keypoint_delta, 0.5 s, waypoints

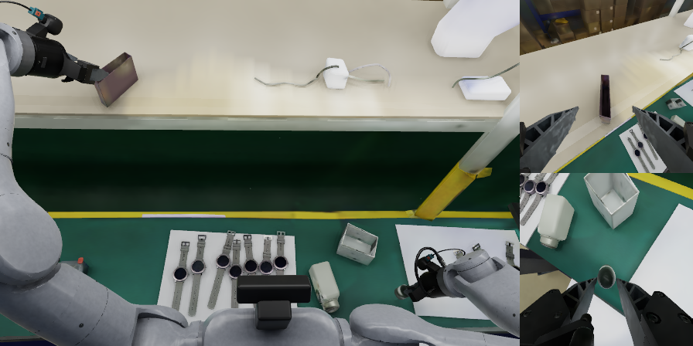R 476 1041 320, -23 96 17, 85 11 51, 29. L -322 536 603, 34 70 63, 87 1 -49, 82. Camera 1165, 4 83 56, 100 -5 0

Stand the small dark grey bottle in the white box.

R442452643505500479461494494 L500500500504500498496500502
